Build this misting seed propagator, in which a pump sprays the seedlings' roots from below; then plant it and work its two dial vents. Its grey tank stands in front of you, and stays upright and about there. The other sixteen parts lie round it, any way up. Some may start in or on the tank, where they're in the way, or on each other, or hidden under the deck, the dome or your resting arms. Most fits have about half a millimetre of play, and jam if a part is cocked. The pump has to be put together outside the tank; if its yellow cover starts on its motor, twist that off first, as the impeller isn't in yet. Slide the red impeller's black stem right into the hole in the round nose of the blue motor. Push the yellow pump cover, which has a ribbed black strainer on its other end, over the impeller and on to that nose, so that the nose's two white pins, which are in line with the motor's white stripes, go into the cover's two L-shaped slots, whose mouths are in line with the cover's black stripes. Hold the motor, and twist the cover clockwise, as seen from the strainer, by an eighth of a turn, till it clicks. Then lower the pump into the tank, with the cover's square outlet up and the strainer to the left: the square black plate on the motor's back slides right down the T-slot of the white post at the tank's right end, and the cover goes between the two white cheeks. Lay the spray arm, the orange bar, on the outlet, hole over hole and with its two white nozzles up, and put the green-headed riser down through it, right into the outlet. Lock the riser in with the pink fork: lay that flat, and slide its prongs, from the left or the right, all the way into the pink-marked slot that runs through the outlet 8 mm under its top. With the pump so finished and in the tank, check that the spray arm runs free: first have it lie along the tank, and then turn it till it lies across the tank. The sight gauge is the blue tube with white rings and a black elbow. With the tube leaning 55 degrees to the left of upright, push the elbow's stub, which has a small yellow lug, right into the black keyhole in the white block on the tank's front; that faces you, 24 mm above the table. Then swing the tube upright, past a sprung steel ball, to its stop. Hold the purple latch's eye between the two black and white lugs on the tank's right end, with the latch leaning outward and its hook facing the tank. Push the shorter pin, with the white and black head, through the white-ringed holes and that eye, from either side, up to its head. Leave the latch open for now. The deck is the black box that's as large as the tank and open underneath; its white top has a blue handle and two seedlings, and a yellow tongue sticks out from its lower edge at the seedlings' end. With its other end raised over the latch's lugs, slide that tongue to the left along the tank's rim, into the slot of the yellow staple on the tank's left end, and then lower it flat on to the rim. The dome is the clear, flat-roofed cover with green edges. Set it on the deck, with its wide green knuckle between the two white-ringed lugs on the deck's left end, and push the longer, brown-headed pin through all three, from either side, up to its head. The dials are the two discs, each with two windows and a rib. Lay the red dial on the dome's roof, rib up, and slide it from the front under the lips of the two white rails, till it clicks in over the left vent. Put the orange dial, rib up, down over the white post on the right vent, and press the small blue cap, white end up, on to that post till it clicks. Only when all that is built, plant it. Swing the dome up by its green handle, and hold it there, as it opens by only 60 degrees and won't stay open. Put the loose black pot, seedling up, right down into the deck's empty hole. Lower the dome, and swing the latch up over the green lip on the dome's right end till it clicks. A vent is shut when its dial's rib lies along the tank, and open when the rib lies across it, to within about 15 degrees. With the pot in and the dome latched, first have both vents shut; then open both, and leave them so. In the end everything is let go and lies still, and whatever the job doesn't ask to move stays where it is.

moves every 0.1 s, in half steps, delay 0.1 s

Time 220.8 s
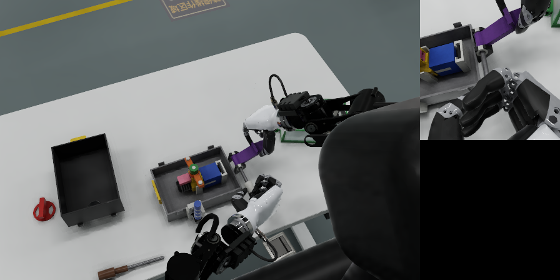C556 R530720393463586464443510582030e604639357 L525726369476569568597516519019e465680276

L496500511
L497500510
L496498511
L496498511
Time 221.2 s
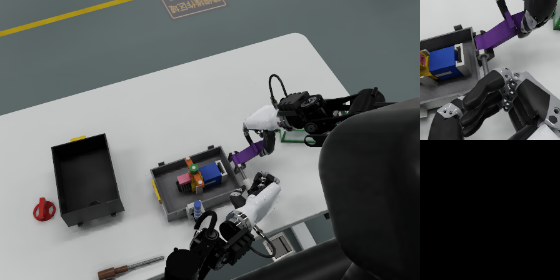C556 R530720393463586464443510582030e604639357 L524726371476570568597516519019e465679277

L496498511
L496498511
L496498513
L496498511
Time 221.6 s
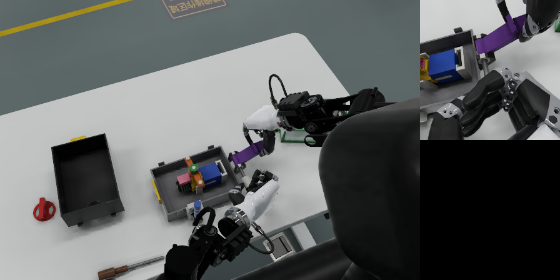C556 R530720393463586464443510582030e604639357 L523726373476570568597516519019e465679279

L498498506
hold
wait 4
R500498500500500500529
R501498503500500500529
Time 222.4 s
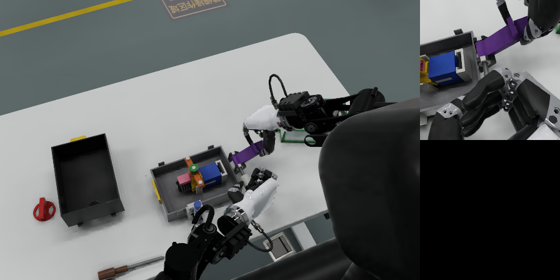C556 R530720393463586464443510582031e604639357 L523726373476570568597516519019e465679279

R501498503500500500522
R499496504499500502506
R499456504
R501416504
